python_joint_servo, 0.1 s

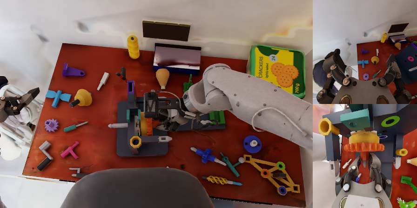R joints 46 -60 -48 -97 22 -44 28, 382 -33 135, -16 62 -77, 98 2 -19, 23. L joints 71 -61 -122 -132 35 -10 -76, 452 348 294, 93 -24 -27, -26 -97 -3, 121. Camera 167 -24 852, 37 0 -93, 0 -100 0
right.servo_j([0.801, -1.052, -0.829, -1.690, 0.377, -0.770, 0.487])
right.gripper.move(0.023)
left.servo_j([1.236, -1.072, -2.129, -2.295, 0.609, -0.175, -1.335])
left.gripper.move(0.121)

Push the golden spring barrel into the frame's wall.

right.servo_j([0.769, -1.046, -0.781, -1.684, 0.385, -0.749, 0.528])
right.gripper.move(0.000)
